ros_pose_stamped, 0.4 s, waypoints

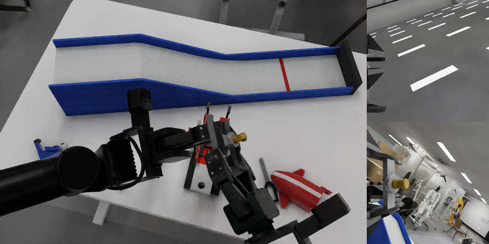R 376 19 301, 71 70 8, 43 -34 -84, 80. L 424 39 278, 35 -79 50, -44 34 83, 18. Camera 151 7 853, 42 15 -90, 33 -94 0
right_pose: {position: {x: 0.3757, y: 0.0185, z: 0.3012}, orientation: {x: -0.673, y: 0.074, z: -0.467, w: 0.569}}
right_gripper: {position: 0.0801}
left_pose: {position: {x: 0.4240, y: 0.0393, z: 0.2778}, orientation: {x: 0.497, y: 0.039, z: 0.293, w: 0.816}}
left_gripper: {position: 0.0177}

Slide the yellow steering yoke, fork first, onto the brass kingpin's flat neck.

right_pose: {position: {x: 0.3538, y: 0.0199, z: 0.3046}, orientation: {x: -0.683, y: 0.070, z: -0.475, w: 0.550}}
right_gripper: {position: 0.0393}
left_pose: {position: {x: 0.4113, y: 0.0759, z: 0.2459}, orientation: {x: 0.536, y: -0.083, z: 0.327, w: 0.774}}
left_gripper: {position: 0.0197}
